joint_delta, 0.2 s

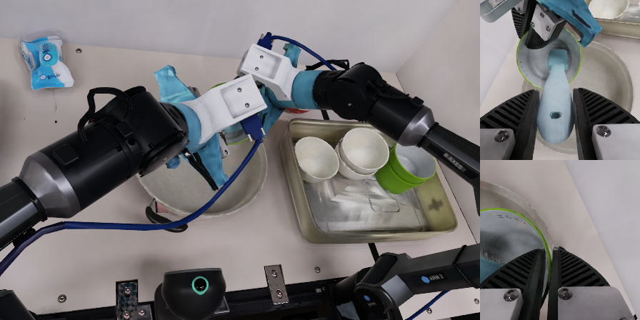R joints 32 82 -65 -3 33 -36, 355 -62 211, 60 37 -71, 79 -41 45, 6. L joints -54 67 -62 10 43 15, 233 24 262, 53 -52 -67, -84 -41 -34, 30. Camera -107 193 734, 48 -35 -80, -18 -94 30

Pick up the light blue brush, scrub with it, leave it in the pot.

R500500500500500499494 L496509497515472495470
